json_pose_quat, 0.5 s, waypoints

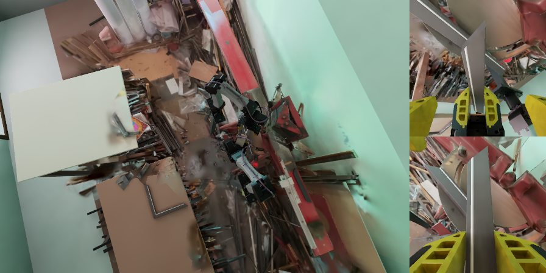R 74 -2 94, 69 35 -63, 63 -72 29, 27. L 119 51 151, -5 -40 -92, 63 -73 28, 94. Camera -248 -97 1397, 7 17 -98, 93 -36 0
{"right": {"position": [0.074, -0.002, 0.094], "rotation": [0.016, -0.823, -0.374, -0.428], "gripper": 0.027}, "left": {"position": [0.119, 0.051, 0.151], "rotation": [0.182, 0.925, 0.321, -0.093], "gripper": 0.094}}

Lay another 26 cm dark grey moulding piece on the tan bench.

{"right": {"position": [-0.079, 0.020, 0.095], "rotation": [0.128, -0.689, -0.631, -0.333], "gripper": 0.000}, "left": {"position": [0.136, 0.057, 0.212], "rotation": [0.340, 0.935, 0.097, -0.007]}}
